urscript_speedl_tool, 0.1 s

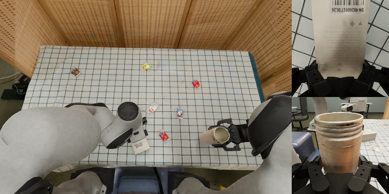R 303 715 86, -95 30 -9, -9 0 100, 63. L -56 829 147, -1 100 1, -93 0 -37, 70. Camera 863, 1 93 36, 100 -1 0

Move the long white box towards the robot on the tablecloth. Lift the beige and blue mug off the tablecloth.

speedl(in_tool([0.000, 0.000, 0.000, 0.00, 0.00, 0.00]), a=5) # right
rq_move(186) # right
speedl(in_tool([-0.003, -0.001, 0.001, 0.00, 0.00, 0.00]), a=5) # left
rq_move(165) # left
